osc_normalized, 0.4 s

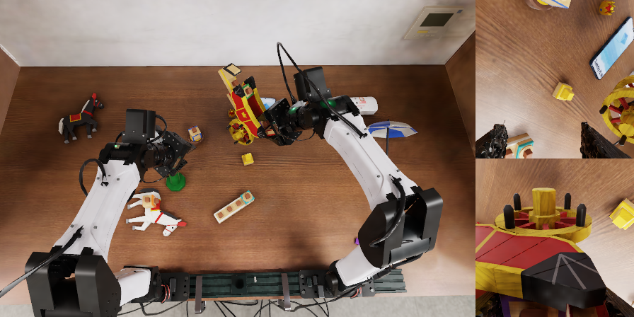R 393 -58 189, 27 59 -76, -64 -48 -60, 47. L 333 150 151, 38 -46 -81, 61 -53 59, 50. Camera 14 29 860, 39 -2 -92, -2 -100 1

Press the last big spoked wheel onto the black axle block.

[-0.049, -0.209, 0.004, -0.283, -0.181, 0.229, 0.97, -0.178, 0.187, -0.081, 0.342, 0.029, -0.254, -0.07]
